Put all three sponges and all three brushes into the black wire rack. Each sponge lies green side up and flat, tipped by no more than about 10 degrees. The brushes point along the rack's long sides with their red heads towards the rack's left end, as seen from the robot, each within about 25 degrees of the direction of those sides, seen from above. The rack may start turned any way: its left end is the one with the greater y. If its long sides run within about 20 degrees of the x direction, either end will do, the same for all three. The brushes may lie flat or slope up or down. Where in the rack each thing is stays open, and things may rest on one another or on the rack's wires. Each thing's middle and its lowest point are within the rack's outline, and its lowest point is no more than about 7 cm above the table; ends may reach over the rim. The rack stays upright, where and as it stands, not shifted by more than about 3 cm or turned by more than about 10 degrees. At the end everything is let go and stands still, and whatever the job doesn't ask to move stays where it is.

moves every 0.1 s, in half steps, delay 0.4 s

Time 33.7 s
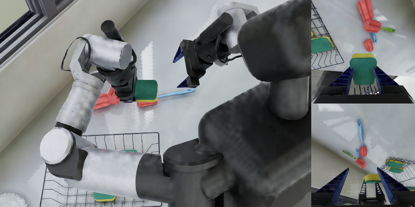C558 R520716413460590516513522403090e610678416 L482721396516596521515477596057e453665320

L416550409493584519490
L416552411493584519490
L419560414495576517490
L421568416496566513490
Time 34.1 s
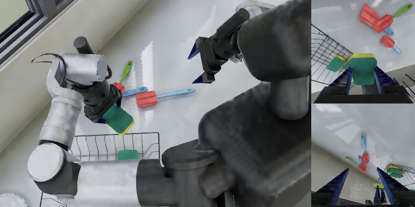C558 R531719419461590516512522403090e624677415 L463729378513599509572484568057e449662309

L445568436495536507490
L467562459496510503490
L489534482
Re505492503 L496512490
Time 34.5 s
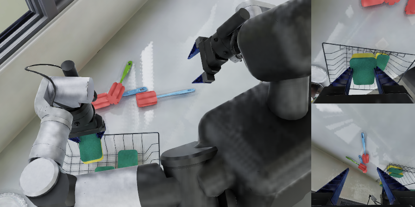C558 R531719419460590516512522403090e624677415 L445740361502600502599498514057e448660299

Re505492503
hold
hold
hold
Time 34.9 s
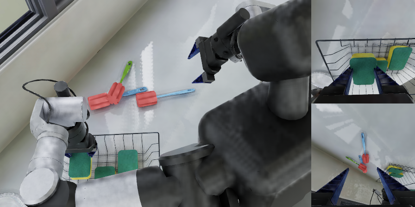C558 R531719419460590516512522403090e624677415 L439750353500600500600500503057e449661295

L498526498498500502490
L498554498497502507490
L503562495
L503556495
L499540496
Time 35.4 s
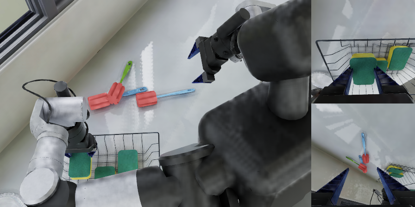C558 R531719419460590516512522403090e625676415 L438750353499600500600501503057e449662295

L501528496
L499514496500500500525
L499508496500500498525
L499504496500500498519
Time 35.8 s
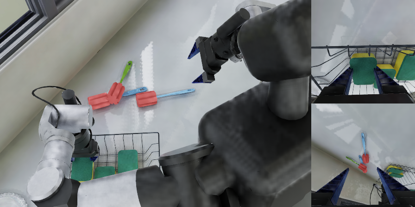C558 R531719419460590516512522403090e625676415 L438761354497600499600503502057e450667297

hold
hold
hold
hold
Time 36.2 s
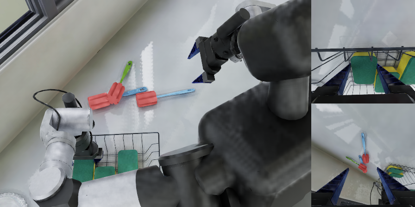C558 R531719419460590516512522403090e625676415 L438764353497600499600503502080e451669297

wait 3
L500480502
L500460502
L501430506500498502500
L503412508
L521396529502482498464
L540390546503462493464
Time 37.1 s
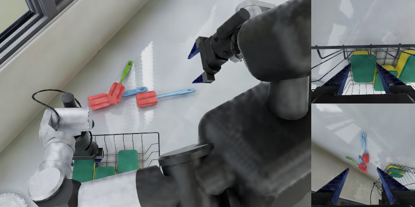C558 R531719419460590516512522403090e625676415 L439762353498600499600502502081e450668297

L563410572509444490477
L577436584509430490495
L593466592508428486500
L593482596508428486500
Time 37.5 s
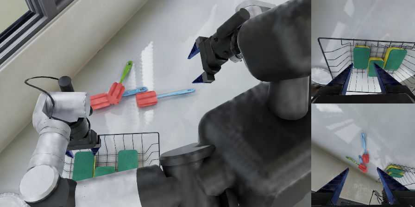C558 R531719419460590516512522403090e625676415 L442744355500600499599500514058e448661297

L595500593506426485500
L591508594506426487500
L591516594508426486500
L593520592508426486500
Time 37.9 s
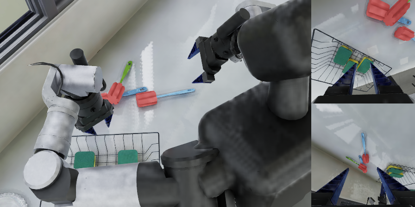C558 R531719419460590516512522403090e625676415 L459733373507600506578490562045e449662307

L593524592506428487500
L593526592506428487500
L588534588507444491500e564554564
L583542583505462493500e574550567
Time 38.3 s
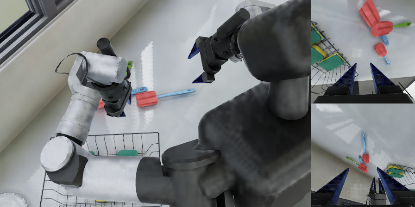C558 R531719419460590516512522403090e625676415 L478735392511598517529481594045e455670319

L559544559501480496500
L531542539
L511524518
L503508506
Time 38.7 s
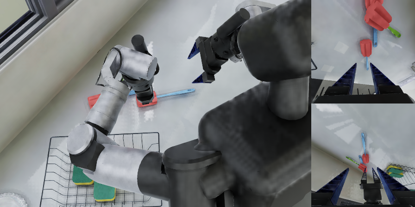C558 R531719419460590516512522403090e625676415 L497742411509596527482475595045e465680331

hold
hold
hold
hold
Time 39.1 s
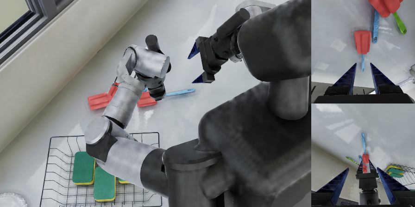C558 R531719419460590516512522403090e625676415 L504748418509596527476476594045e473684337

hold
hold
hold
L503526508500502498500
L506554513501506494500
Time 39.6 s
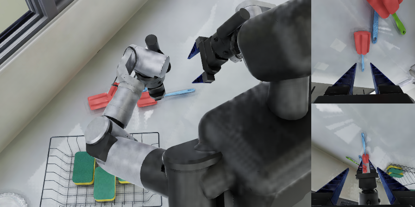C558 R531719419460590516512522403090e625676415 L503748418509596527476475594045e473684338

L506568511
L504568510
L506550509
L503536504
L500518500498498500460
L502508498498500500460
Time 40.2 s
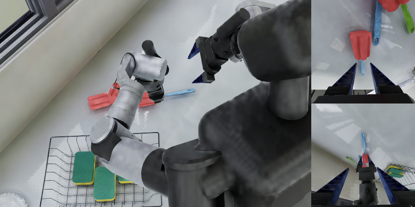C558 R531719419460590516512522403090e625676415 L504758422512595528479475594045e476686339

L502504498500500500471
L502502500500500500491
L502488500
L502474498
